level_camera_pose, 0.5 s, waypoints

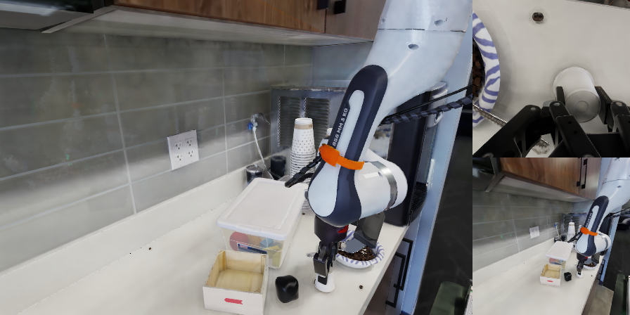R 200 487 536, -1 100 -1, -56 -1 -83, 33. Camera 526, -1 32 95, 100 4 0
R550622384499600499444499417033

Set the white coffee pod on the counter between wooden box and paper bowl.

R549623385499600500444499417000
